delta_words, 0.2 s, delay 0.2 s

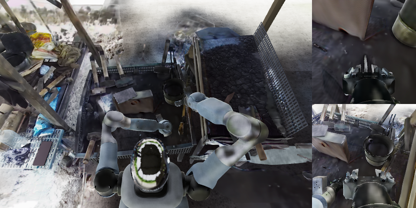R 164 1028 715, -22 81 54, 91 -4 42, 59. L 33 1300 690, -9 83 55, 91 -16 38, 37. Camera 1816, 0 83 56, 100 0 0

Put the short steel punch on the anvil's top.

R right 0 tipaway 0 open 1 L left 2 down 7 away 9 close 5
